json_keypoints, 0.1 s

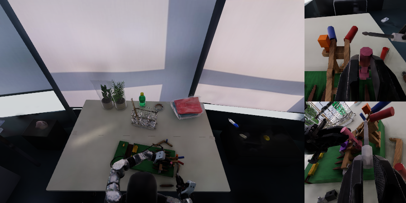R 174 -202 103, 96 17 -23, 1 -81 -58, 13. L 256 -157 112, -17 -95 -26, -98 17 0, 14. Camera -104 -17 1073, 69 -1 -73, 2 -100 3
{"right": {"points": [59.5, -222.2, 130.6, 174.4, -188.4, 112.6, 174.6, -214.9, 93.6]}, "left": {"points": [275.8, -42.6, 143.2, 239.2, -153.9, 112.3, 272.2, -159.8, 112.3]}}

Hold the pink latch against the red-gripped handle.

{"right": {"points": [48.3, -194.7, 128.0, 161.5, -165.3, 99.2, 160.3, -180.4, 86.1]}, "left": {"points": [275.8, -42.6, 143.2, 245.8, -155.1, 112.3, 265.5, -158.6, 112.3]}}
